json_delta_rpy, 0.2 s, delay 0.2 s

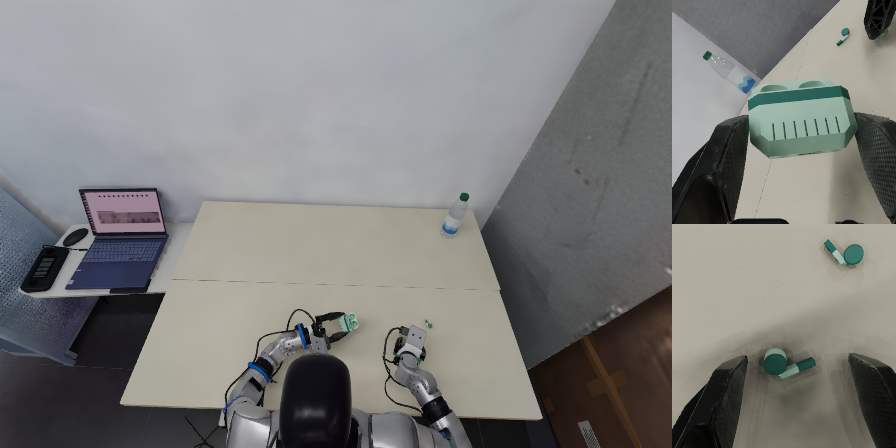R 271 -266 21, 67 -29 -68, -39 -92 1, 55. L 305 -51 83, 35 -94 -1, -62 -22 -76, 54. Camera -78 -17 1008, 65 -1 -76, 1 -100 2

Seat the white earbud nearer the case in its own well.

{"right": {"position": {"x": 1.7, "y": 0.6, "z": -1.8}, "rotation": {"roll": 0.1, "pitch": 0.0, "yaw": -0.7}, "grip": 0.66}, "left": {"grip": 0.16}}
